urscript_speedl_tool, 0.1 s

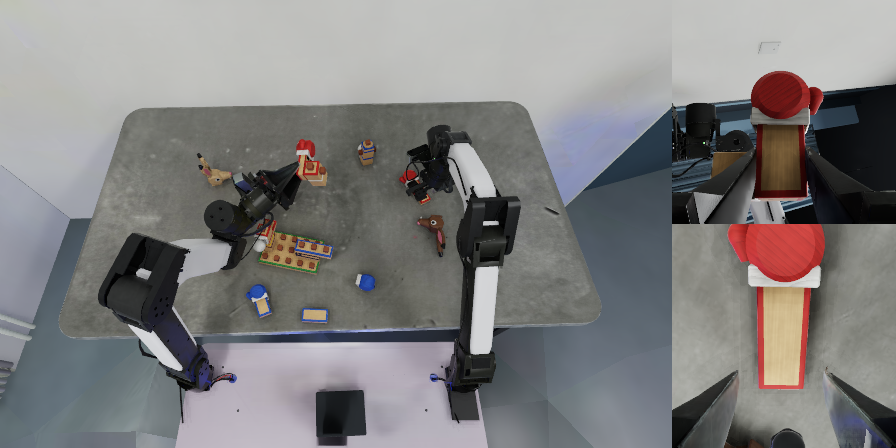R 260 883 576, -5 100 9, 88 0 47, 53. L -79 641 482, 75 -32 57, -26 -95 -19, 31. Camera 918, 0 88 48, 100 0 0

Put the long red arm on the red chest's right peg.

speedl(in_tool([-0.004, -0.003, 0.048, 0.00, 0.00, 0.00]), a=5) # right
rq_move(101) # right
speedl(in_tool([0.000, 0.000, 0.000, 0.00, 0.00, 0.00]), a=5) # left
rq_move(255) # left
